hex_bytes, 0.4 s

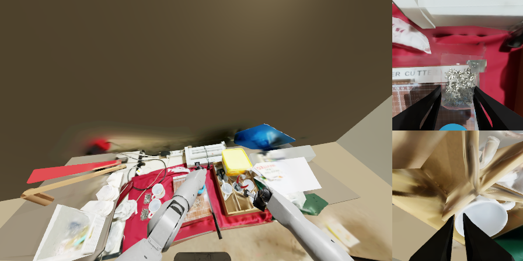R 426 943 251, 1 100 2, 54 -2 84, 17. L 20 975 478, -5 95 32, 99 0 17, 53. Base. Camera 1031, 0 67 74, 100 0 0

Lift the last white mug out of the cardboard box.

8107D482E81B809805CF581F81880680080080065A800800800
